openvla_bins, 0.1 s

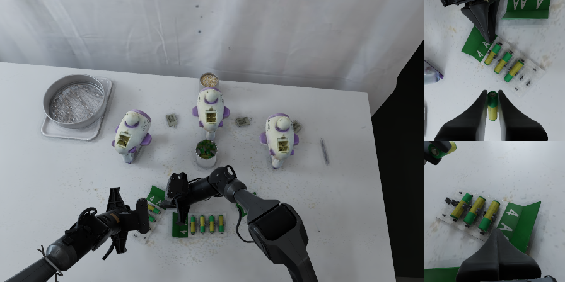R -144 196 1010, -78 39 49, -1 -79 62, 0. L -231 206 914, 10 7 99, 13 99 -8, 13. Camera 1003, 2 -46 -89

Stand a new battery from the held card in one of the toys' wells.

128 128 128 128 128 128 0 125 120 126 136 133 106 0
